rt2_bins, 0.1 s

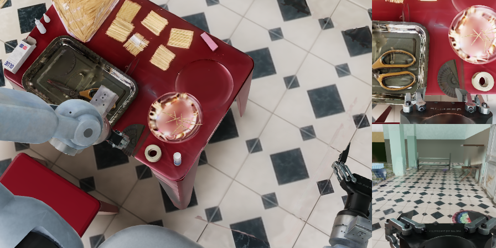R 547 -221 158, 96 11 -24, 12 -99 2, 103. L 286 337 57, 21 0 -98, -4 -100 -1, 60. Camera 122 26 1210, 23 14 -96, 52 -85 0

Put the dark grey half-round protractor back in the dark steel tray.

0 128 128 128 128 128 128 0 127 126 128 128 129 132 106
